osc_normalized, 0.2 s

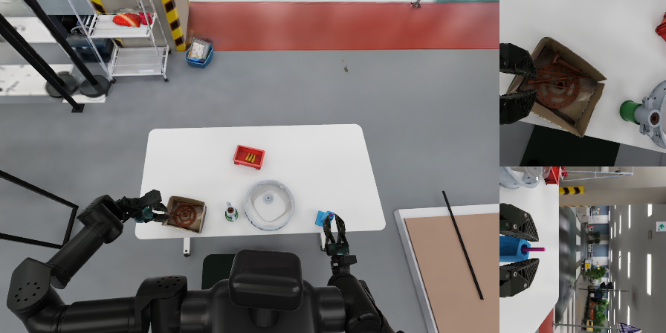R 315 -342 123, 100 0 0, 0 -100 0, 25. L 342 382 118, 14 -40 -91, -94 -34 0, 18. Camera 69 41 1227, 41 -2 -91, -2 -100 2

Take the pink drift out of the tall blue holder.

[0.022, 0.002, 0.002, 0.000, 0.000, 0.000, 0.56, 0.000, 0.000, 0.000, 0.000, 0.000, 0.000, 0.62]
